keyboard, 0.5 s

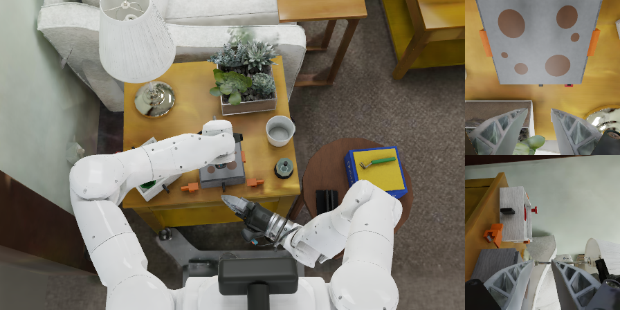R -33 1299 350, -86 4 52, 0 -100 9, 26. L -62 1254 530, -5 91 42, -99 0 -12, 25. Camera 1423, -1 94 35, 100 1 0

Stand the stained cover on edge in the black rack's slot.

R> a4 f11 s1 i4 q2 x1
